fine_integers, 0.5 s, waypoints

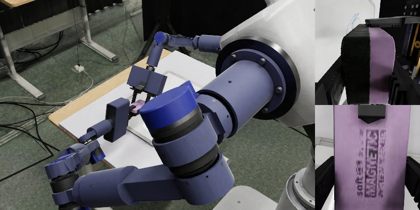R 554 -24 137, -13 60 -79, 98 22 0, 50. L 543 24 141, 20 -93 -31, 7 -30 95, 27. Camera -211 688 1030, 52 -56 -65, -73 -68 0
55428,-2420,13741,-16086,-20057,-5565,5009,54330,2391,14120,18763,2009,1419,2725

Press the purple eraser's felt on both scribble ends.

55432,-2401,13735,-16080,-20068,-5567,3891,54336,2391,14126,18774,2013,1420,6650
